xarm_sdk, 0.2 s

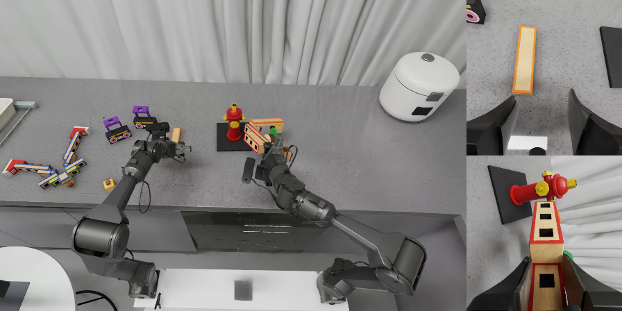R 327 -83 191, 88 16 -45, 47 -10 88, 31. L 395 230 86, 61 -9 -79, 0 -99 11, 55. Camera -145 11 870, 55 1 -83, 3 -100 0
right.set_servo_cartesian([327.3, -82.8, 191.1, 117.0, -9.6, 95.5])
right.set_gripper_position(264)
left.set_servo_cartesian([395.5, 230.0, 86.4, 171.7, -37.0, 5.0])
left.set_gripper_position(470)

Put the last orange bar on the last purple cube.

right.set_servo_cartesian([327.2, -82.8, 191.4, 117.0, -9.6, 95.5])
right.set_gripper_position(0)
left.set_servo_cartesian([400.5, 248.1, 71.4, 178.4, -36.6, 0.0])
left.set_gripper_position(471)
